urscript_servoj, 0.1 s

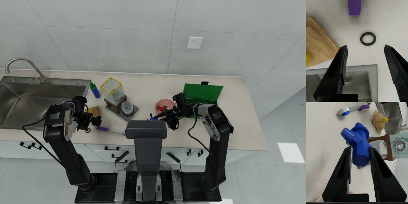R joints 25 110 -66 8 57 -116, 294 -41 157, -14 91 -40, 47 42 78, 20. L joints 8 102 -61 37 -2 110, 287 371 84, 4 1 -100, -98 19 -4, 49. Camera -95 -14 981, 52 -1 -85, 0 -100 1
servoj([0.4439, 1.9250, -1.1468, 0.1314, 0.9888, -2.0266]) # right
rq_move(207) # right
servoj([0.1394, 1.7829, -1.0696, 0.6448, -0.0379, 1.9117]) # left
rq_move(136) # left

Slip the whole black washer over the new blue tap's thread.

rq_move(255) # right
servoj([0.1922, 1.8173, -1.0936, 0.6594, -0.0441, 1.9623]) # left
rq_move(133) # left
